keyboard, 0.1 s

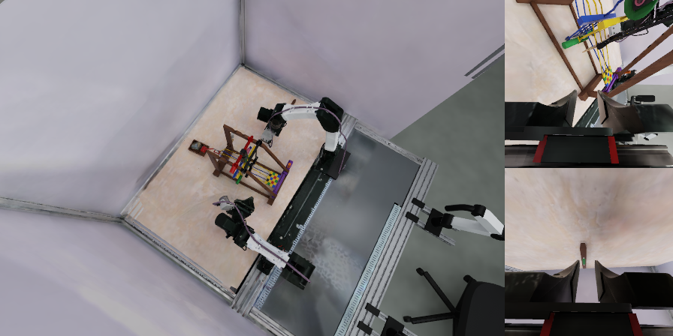R 154 1245 638, 6 97 24, -87 -6 49, 31. L -18 1152 175, 11 44 89, 61 -74 29, 42. Camera 1298, 1 96 28, 100 -1 0

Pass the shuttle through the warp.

-
